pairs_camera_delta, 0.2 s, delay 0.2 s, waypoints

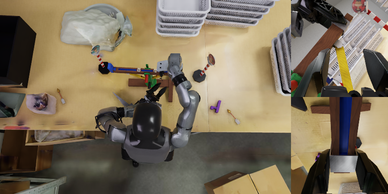R 156 -121 1146, 15 23 96, 12 -97 21, 30. L 88 -56 1185, 68 -69 -24, 62 37 70, 46. Camera 1340, 0 -22 -98

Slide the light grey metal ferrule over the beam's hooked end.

R: position x=-5 y=-1 z=+0 rotation rx=+0.1 ry=+0.0 rz=+0.0 grip=-2 | L: position x=+0 y=+0 z=+0 rotation rx=+0.0 ry=+0.1 rz=+0.1 grip=+1
